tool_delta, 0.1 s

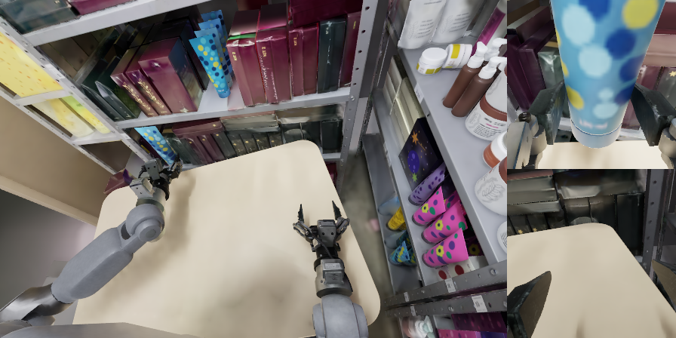R 42 640 272, -1 26 96, 100 -1 1, 88. L -450 592 487, -12 27 95, 99 2 12, 53. Camera 728, -19 82 54, 97 23 0

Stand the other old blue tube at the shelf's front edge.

L526530501499501499459
